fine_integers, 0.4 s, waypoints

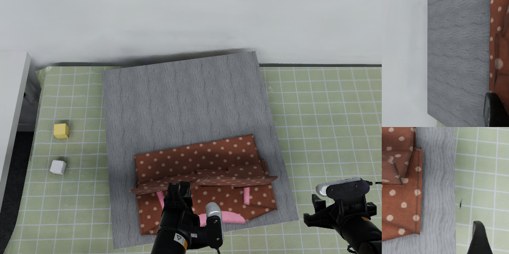R 252 -269 216, 59 11 -80, 19 -98 0, 43. L 248 42 267, 81 -13 -57, -58 -10 -81, 11. Camera 91 23 1005, 38 1 -93, 3 -100 0
25172,-26932,21602,-29152,-2796,-9674,4276,24823,4168,26744,-17197,16645,-10275,1145

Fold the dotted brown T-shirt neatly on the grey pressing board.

25155,-26922,21573,-29143,-2779,-9657,4386,21896,3569,22257,-17084,16394,-10622,0
